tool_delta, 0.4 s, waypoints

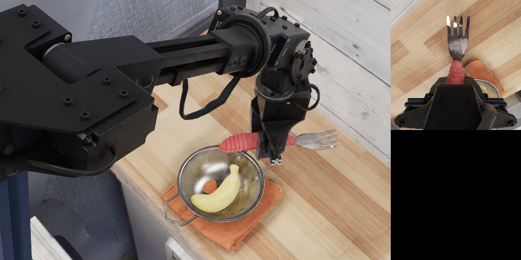R 76 536 340, -1 100 -3, 12 -2 -99, 22. Camera 605, 0 84 55, 100 0 0

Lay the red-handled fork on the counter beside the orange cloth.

R520594507502501483479
